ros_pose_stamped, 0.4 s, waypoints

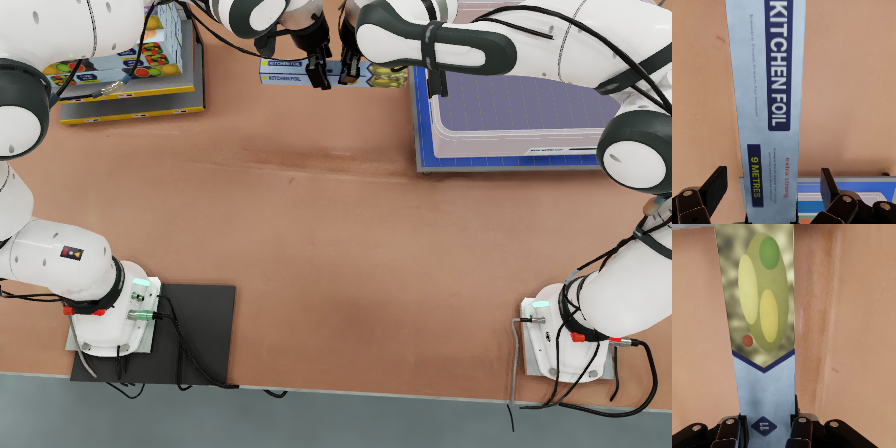R 450 15 280, -1 23 -97, -100 -2 0, 33. L 450 50 282, 0 -25 -97, 100 2 0, 80. Camera -196 -1 1142, 33 1 -94, 5 -100 0
right_pose: {position: {x: 0.4496, y: 0.0151, z: 0.2801}, orientation: {x: -0.708, y: 0.697, z: 0.083, w: 0.079}}
right_gripper: {position: 0.0328}
left_pose: {position: {x: 0.4497, y: 0.0497, z: 0.2818}, orientation: {x: 0.694, y: 0.709, z: -0.090, w: 0.091}}
left_gripper: {position: 0.0799}

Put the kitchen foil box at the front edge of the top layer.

right_pose: {position: {x: 0.4485, y: 0.0154, z: 0.2805}, orientation: {x: -0.708, y: 0.697, z: 0.083, w: 0.080}}
right_gripper: {position: 0.0000}
left_pose: {position: {x: 0.4492, y: 0.0512, z: 0.2828}, orientation: {x: 0.694, y: 0.709, z: -0.089, w: 0.091}}
left_gripper: {position: 0.0803}
